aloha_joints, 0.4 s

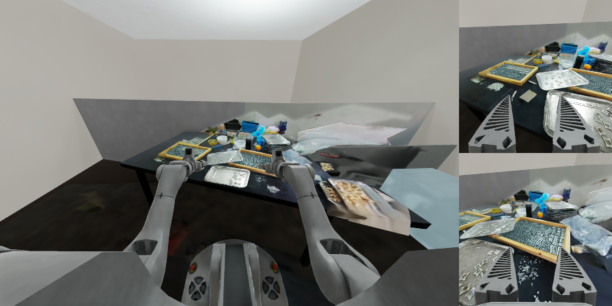R joints -68 0 1 -101 1 -55 0, 507 -232 119, 88 0 -47, -1 -100 -1, 119. L joints 68 0 0 -102 0 54 0, 511 231 138, 90 0 -44, 0 -100 0, 119. Base. Camera -241 23 595, 89 0 -45, 0 -100 0
[1.191, 0.003, -0.005, -1.782, 0.000, 0.946, -0.006, 0.99, -1.195, 0.005, 0.011, -1.762, 0.010, -0.958, -0.003, 0.99, 0.000, 0.000, 0.000]

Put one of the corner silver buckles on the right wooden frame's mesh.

[1.192, 0.003, -0.005, -1.783, 0.000, 0.945, -0.006, 0.99, -1.195, 0.005, 0.011, -1.762, 0.010, -0.958, -0.003, 0.99, 0.019, 0.001, 0.024]
